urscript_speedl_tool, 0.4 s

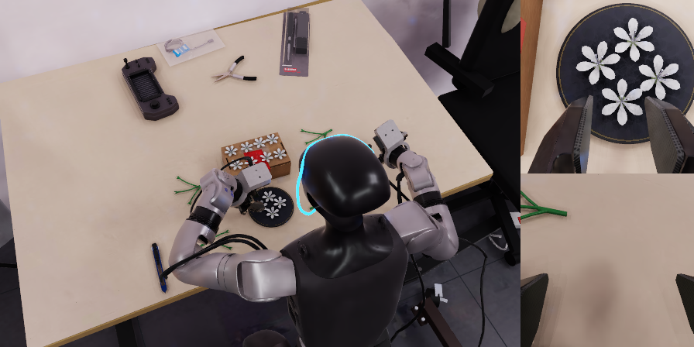R 285 1026 795, -45 40 80, 81 -20 55, 82. L -2 1036 617, 53 82 23, 39 0 -92, 35. Camera 1070, 0 83 56, 100 0 0

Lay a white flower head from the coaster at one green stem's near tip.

speedl(in_tool([0.000, 0.000, 0.000, 0.00, 0.00, 0.00]), a=5) # right
rq_move(0) # right
speedl(in_tool([-0.012, 0.000, 0.018, 0.00, 0.00, 0.00]), a=5) # left
rq_move(150) # left
